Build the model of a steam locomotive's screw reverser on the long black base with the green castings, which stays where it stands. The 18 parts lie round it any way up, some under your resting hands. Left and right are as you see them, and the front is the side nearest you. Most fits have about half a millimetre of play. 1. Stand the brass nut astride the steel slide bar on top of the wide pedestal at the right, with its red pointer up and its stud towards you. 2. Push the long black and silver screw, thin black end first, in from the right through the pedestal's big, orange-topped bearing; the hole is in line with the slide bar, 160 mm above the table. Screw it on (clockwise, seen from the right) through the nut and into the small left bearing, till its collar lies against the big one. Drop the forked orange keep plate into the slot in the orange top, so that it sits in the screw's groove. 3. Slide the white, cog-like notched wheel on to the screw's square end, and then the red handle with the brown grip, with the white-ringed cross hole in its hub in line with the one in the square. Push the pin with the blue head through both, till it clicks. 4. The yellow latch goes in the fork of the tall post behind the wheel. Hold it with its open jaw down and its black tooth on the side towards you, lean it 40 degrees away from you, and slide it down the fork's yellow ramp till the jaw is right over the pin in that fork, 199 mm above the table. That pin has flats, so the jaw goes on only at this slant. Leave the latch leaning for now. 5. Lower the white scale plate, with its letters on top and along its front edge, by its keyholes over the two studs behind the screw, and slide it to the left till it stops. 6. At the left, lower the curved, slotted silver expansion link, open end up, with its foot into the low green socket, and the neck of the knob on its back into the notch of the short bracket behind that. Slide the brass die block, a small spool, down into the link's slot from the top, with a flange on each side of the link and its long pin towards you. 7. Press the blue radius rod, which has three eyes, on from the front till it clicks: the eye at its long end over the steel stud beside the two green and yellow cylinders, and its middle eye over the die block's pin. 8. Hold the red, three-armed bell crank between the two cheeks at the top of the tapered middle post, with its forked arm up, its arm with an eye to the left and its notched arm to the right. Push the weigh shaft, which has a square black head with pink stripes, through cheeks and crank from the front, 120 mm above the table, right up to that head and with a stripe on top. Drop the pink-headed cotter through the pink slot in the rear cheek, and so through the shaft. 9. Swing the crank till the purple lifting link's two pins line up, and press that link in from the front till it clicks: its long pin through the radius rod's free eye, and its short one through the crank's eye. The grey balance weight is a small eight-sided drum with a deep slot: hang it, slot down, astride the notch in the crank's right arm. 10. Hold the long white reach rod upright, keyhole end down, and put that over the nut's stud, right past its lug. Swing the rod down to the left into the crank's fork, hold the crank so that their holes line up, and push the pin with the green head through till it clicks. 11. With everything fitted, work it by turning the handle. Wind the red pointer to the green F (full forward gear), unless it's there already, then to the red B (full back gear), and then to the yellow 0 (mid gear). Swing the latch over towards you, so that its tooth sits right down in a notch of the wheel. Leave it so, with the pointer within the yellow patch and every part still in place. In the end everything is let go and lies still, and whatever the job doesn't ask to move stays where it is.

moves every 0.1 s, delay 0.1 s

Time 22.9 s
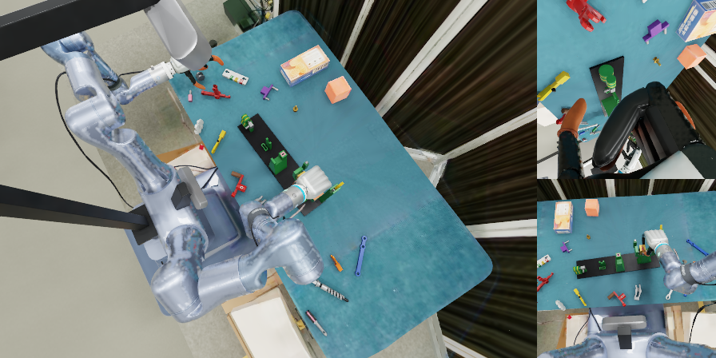C576 R529720304466578553583499555032e512622246 L447718401570564468568453556101e371650380

R500502500500503500490
hold
hold
hold
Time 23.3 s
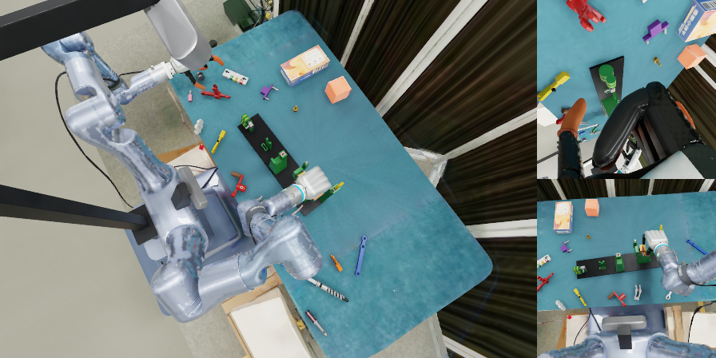C576 R529721304467578554585499553032e512623248 L447718401570564468568453556101e371650380

hold
R500501500
R500502500
R500500500
hold
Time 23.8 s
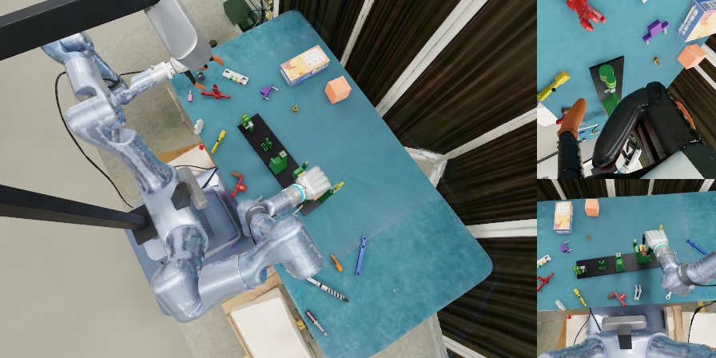C576 R529721304468578554585499553032e512623248 L447718401570564468568453556101e371650380

R500500499
R500500499
R499498500
R499496500
R500497501499493500490
R500499502500486500490
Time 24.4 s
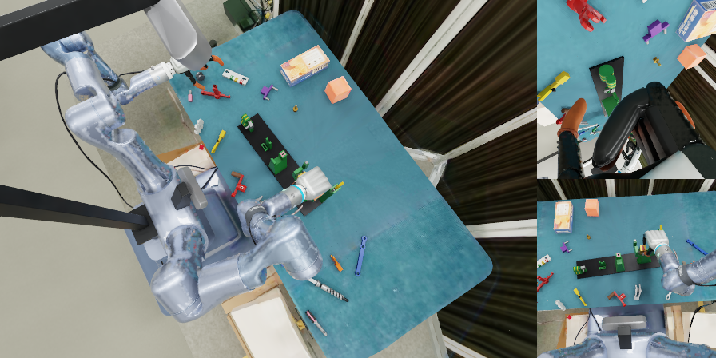C576 R529720304466578553584499554032e512622247 L447718401570564468568453556101e371650380

R502499500500491500490
R503499499
R501499502
R501499502
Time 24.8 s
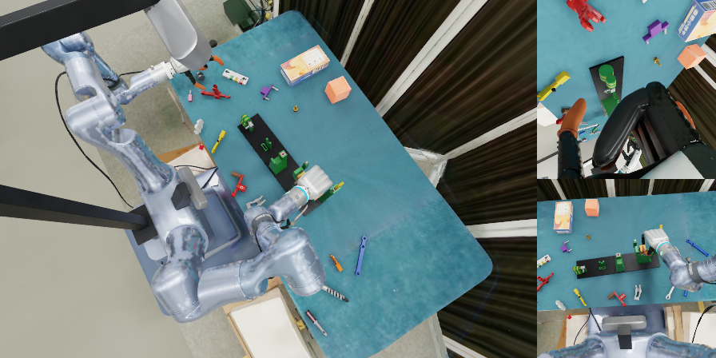C576 R529720304461578549578500562032e513620242 L447718401570564468568453556101e371650380

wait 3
R500501501
R500502500
R500503500
R501503500
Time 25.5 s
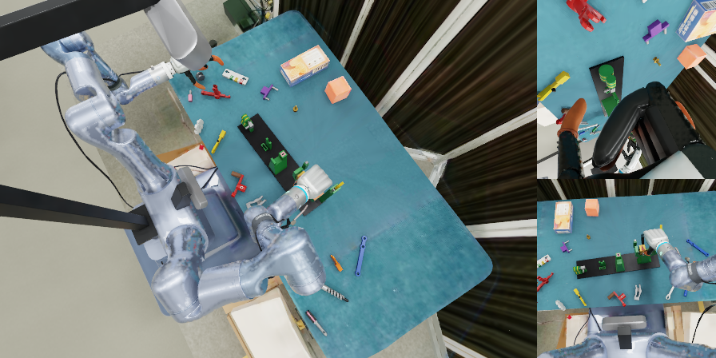C576 R529720304461578549578499563032e513621242 L447718401570564468568453556101e371650380

R500504499
R500505499
R500504499
R500500500
